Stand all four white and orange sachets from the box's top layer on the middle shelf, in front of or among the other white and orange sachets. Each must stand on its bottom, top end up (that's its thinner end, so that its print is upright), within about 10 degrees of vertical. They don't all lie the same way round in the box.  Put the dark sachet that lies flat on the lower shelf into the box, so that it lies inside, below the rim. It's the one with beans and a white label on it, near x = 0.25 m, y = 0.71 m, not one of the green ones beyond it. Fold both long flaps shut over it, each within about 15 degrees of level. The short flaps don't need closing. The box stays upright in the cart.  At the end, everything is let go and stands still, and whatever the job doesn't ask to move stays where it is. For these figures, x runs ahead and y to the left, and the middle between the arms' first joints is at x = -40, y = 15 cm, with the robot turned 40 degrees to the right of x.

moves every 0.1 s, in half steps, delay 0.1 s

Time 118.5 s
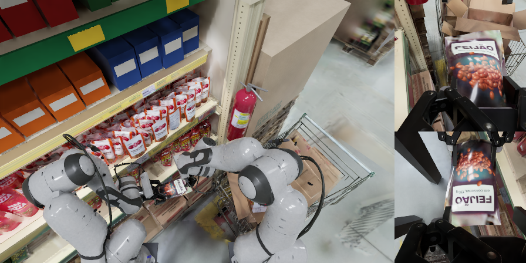C556 R481796369461590484462500592089e556654317 L462812360579553531538499407069e393665317

L537460528504500493490
L531462529504498493490
L525464527504498493490
L522466524504496493490
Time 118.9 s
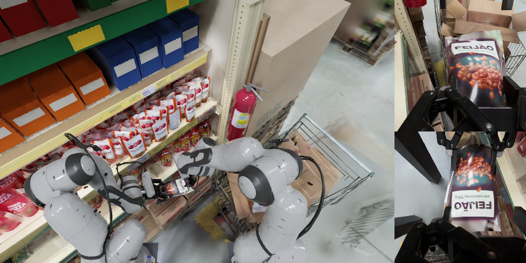C556 R481796369461590484462500592089e556654317 L465811361579552531536500407069e394665318

L520466523504496493490
L520466523504496493490
L521466521504496493490
L516470517
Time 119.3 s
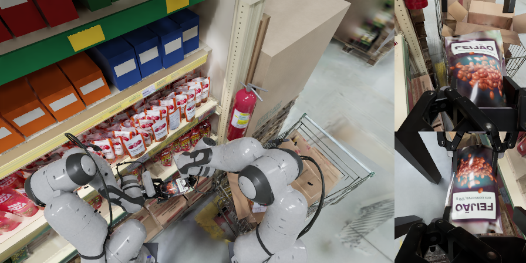C556 R481796369461590484462500592089e556654317 L466809362580550532538500407069e395664318

L509478511
L503486505
L498492499
L498498493
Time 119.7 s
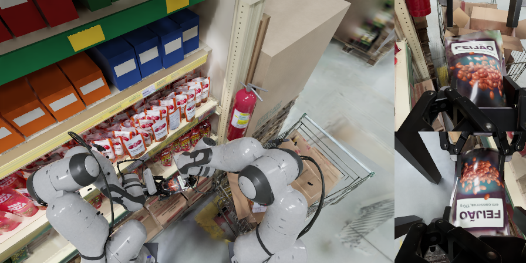C556 R481796369461590484462500592089e556654317 L468806365580549533538501407069e398662317

L497502491
L498504493
L497504497
L498502499
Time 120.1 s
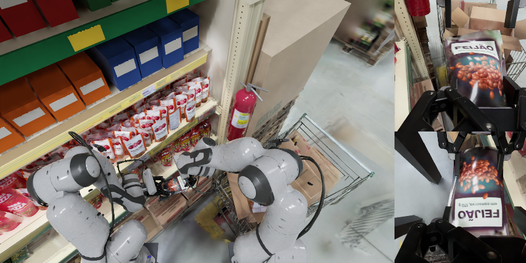C556 R481796369461590484462500592089e556654317 L468806364580550533538500407069e398661317

L497502501
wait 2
R494510500500502500500
R485520502501506498500
R479530500
R471538497498506499500
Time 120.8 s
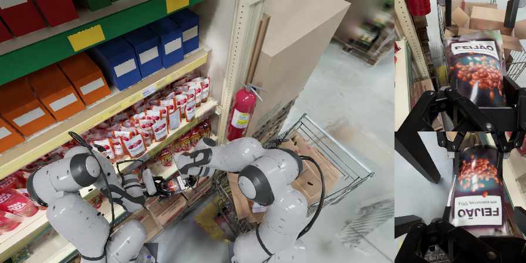C556 R481797370461591485462499593089e556655317 L467806364580550533538500408069e398662317

R470544495
R471548497
R473548500
R474548504
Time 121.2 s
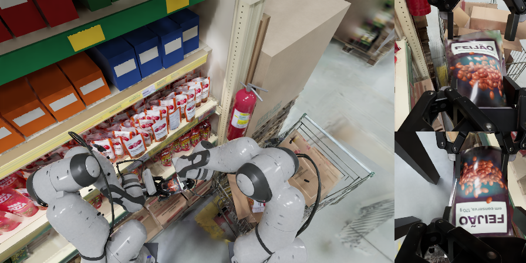C556 R478801368461591485463499593089e555657320 L467806364580550533538500408069e398662317

R471546506
R473544506
R475538507
R477536507
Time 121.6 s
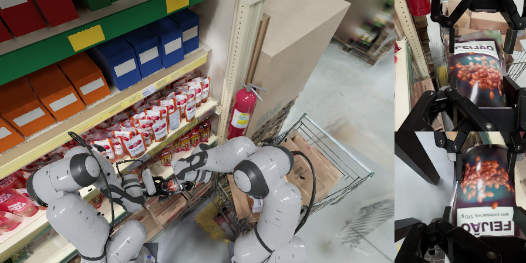C556 R476806367460591485463499593089e553660324 L467806364580549534539500408069e398662317

R478532510
R478532510
R481530509
R484526503
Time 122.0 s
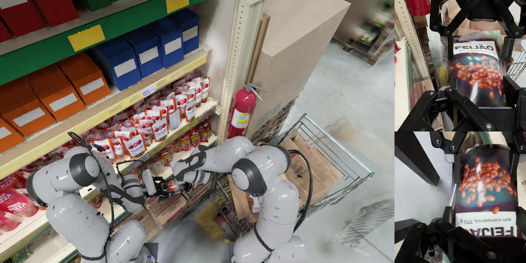C556 R475809366460590485463499593089e552662326 L467807364580549533538500408069e398662317

R489522501
R489518501499502497460
R491516503501502498460
R491516501499502497460
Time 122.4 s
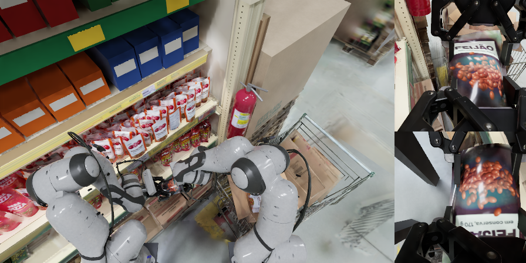C556 R475809367460591485464499593082e552663327 L467807363580549533538500408069e398662317

R491516495497502497460
R491516495496502499460
R491516495496502499460
R491516495
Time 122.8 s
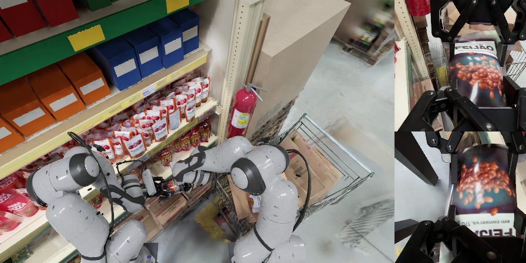C556 R474809367460591486464499593077e552663327 L467807363580549533538500408069e397662317

R493516496
R493516496 L501498503
R493516496 L501498503
R494516494
R494516494
R494516494
R494514494
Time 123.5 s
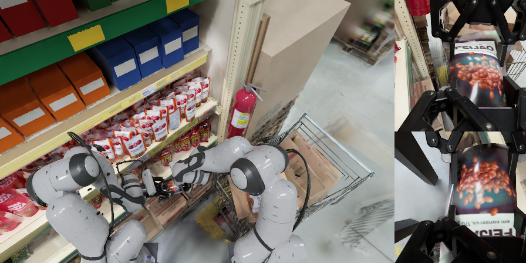C556 R474809367460591486464498593077e551663327 L467807364580549533538500408069e397662317

R495514494 L503496503
R495514494 L504496501
R495514494 L504496501
R495514494 L504496501
R496514492496502499514 L504496501
R496514492496502499512 L504496501
R496514492496502499512 L504496501
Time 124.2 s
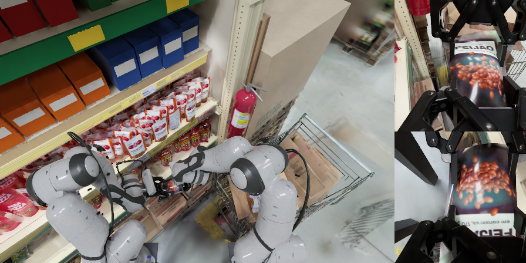C556 R474810367460591486464499593079e551663327 L467807364580549534538501408069e397662317

R495512494498502499507
R497504503 L494506494
R499498504 L490506493
R501494504 L490506493
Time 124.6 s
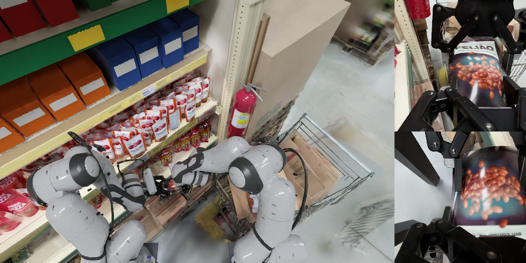C556 R473812366461591485465500594089e550664328 L469806365581548533538501407069e398662317

R501494504 L490506493
R501494504 L490506493
R501494504 L492506493
R501494504 L492506493
R500496506 L495504494
R499498510 L499502496
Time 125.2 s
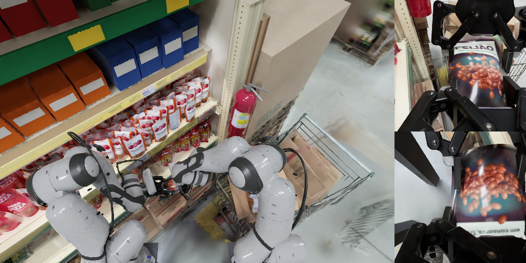C556 R473812366460591485465500594089e550664328 L467806364580549534539500408069e397662317

R500500506 L501502496
R501500504 L503500497
L504500495
L503500497
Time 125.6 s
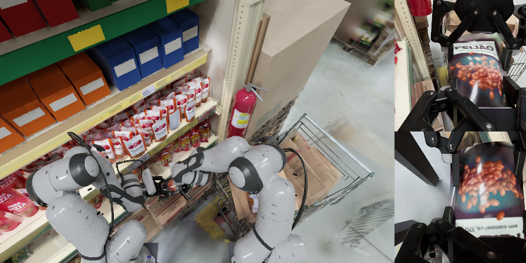C556 R473812367460591485465500594089e550664328 L467807364580549534539500408069e397662317

R499500502500498500460 L503500497
R499500502500498500460
R499500502500498500460
R501500498500498500460 L504498501
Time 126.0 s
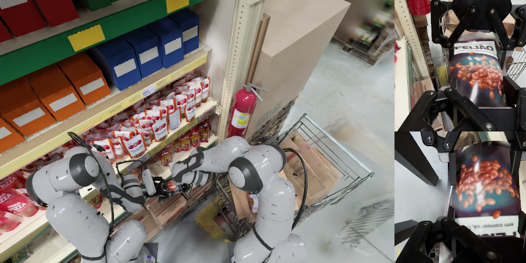C556 R473812367460591486465500594078e550664328 L467807364580549534539500408069e398662317

R501500498500498500460 L504498501
R501500498500498500460 L504498501
L504498501
L504498501
L504498501
L504498501
L504498501
L504498501
L504498501
L504498501
L504498501
L504498501
L504498501
L504498501
L504498501500502500519
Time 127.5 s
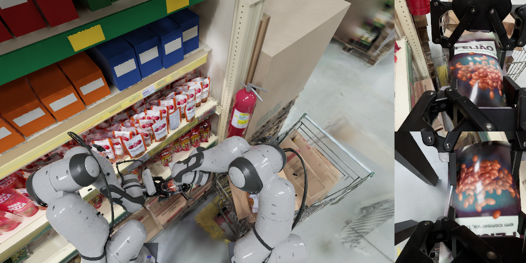C556 R473812367460591486465500594078e550664328 L467807364580550533538500408069e398662317

L504498501500502500519
L502498501500502500519
L496502501498500499514
R499498504 L485508500498496499505
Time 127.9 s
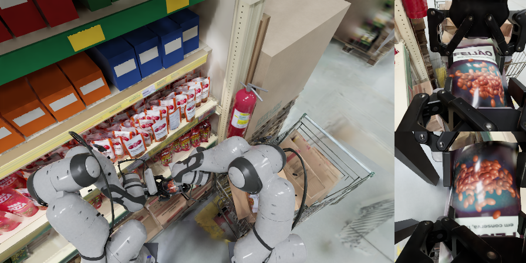C556 R473812366461591485463500593078e550664328 L469806364581549532536501407086e398661317

R498498506 L483508501496494499500
R500498506 L484508499496496499500
R500498506 L487508500
R498498506 L494504500
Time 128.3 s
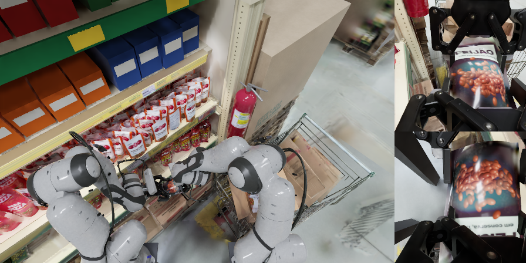C556 R473812366461591485463500593078e550665328 L468806364580550532537501407088e399661317

R498496506
R498496506
R499498504
L489482495
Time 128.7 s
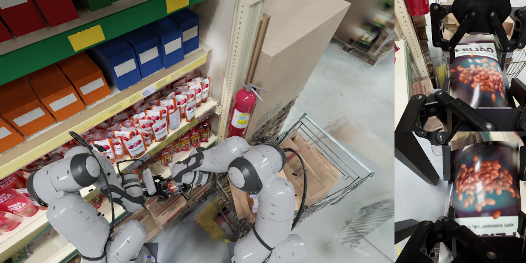C556 R473812367461591485464500593078e550665328 L467806364580550532537500407088e398661317

L476464488
R526498512 L467450485
R550498522 L461440477
R576500526500496500490 L472452475
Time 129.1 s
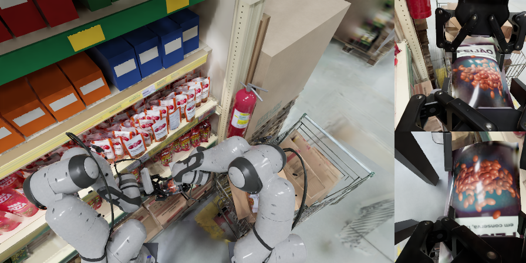C556 R474812368461591485465500594078e551665328 L464803364582548533538499407088e399659314

R595502525500492500490 L486466477500500506500
R603502518498486499490 L496478480500502506500
R580500504498486499490 L503486484
R579500495498480499490 L502490488
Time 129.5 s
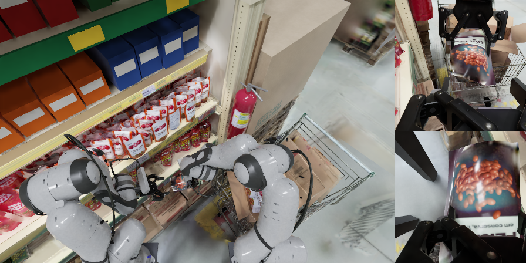C556 R488814375460591486465499594078e557665330 L462799362581548533538500408088e403654309

R581500490498476499490 L504492489
R592502487498470499490 L500494492
R578498487498474499490 L499494496
R582500486498472499490 L498496499
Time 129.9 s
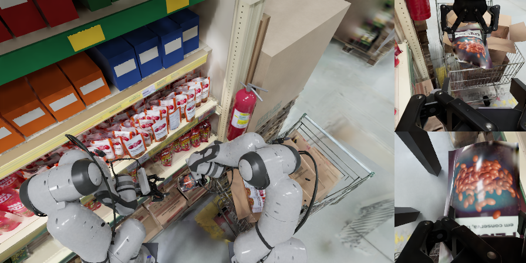C556 R497815376462591482457500590078e561664330 L462798361581549532537500407088e404653308

R585502483500468500490
R594506481500464500490
R575502482498470499490
R579502481498470499490
